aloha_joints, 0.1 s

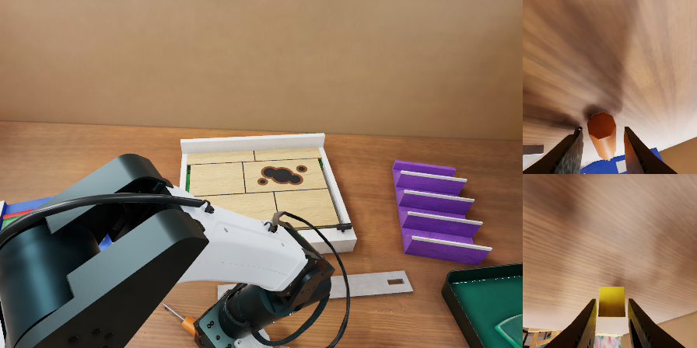R joints -47 130 99 -63 22 -78, 232 -602 40, -32 -22 -92, 52 -86 3, 28. L joints -54 118 69 -66 -22 70, 205 84 20, 5 53 -85, -81 52 27, 33. Camera -19 8 590, 72 0 -69, 3 -100 3
[-0.936, 2.054, 1.210, -1.152, -0.379, 1.218, 0.36, -0.824, 2.262, 1.733, -1.094, 0.391, -1.366, 0.31]

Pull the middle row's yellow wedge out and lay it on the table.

[-0.936, 2.054, 1.210, -1.152, -0.379, 1.218, 0.35, -0.825, 2.304, 1.743, -1.093, 0.408, -1.375, 0.49]
